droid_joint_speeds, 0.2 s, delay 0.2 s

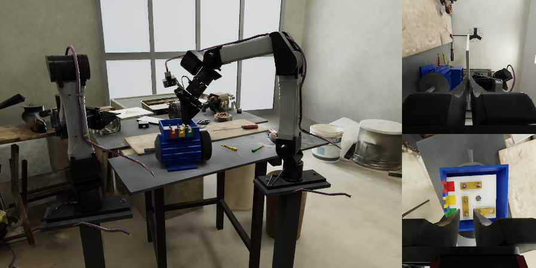R joints 42 94 81 -46 -24 -38, 256 -13 179, 7 62 -78, 100 -7 4, 25. L joints 13 98 30 66 64 -90, 352 221 188, 64 -77 -1, 2 1 100, 4. Camera -779 217 484, 91 -26 -32, -27 -96 0

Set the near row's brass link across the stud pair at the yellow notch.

[0.00, -0.02, -0.07, 0.05, 0.02, 0.01, 0.72, 0.00, 0.00, 0.00, 0.00, 0.00, 0.00, 1.00]
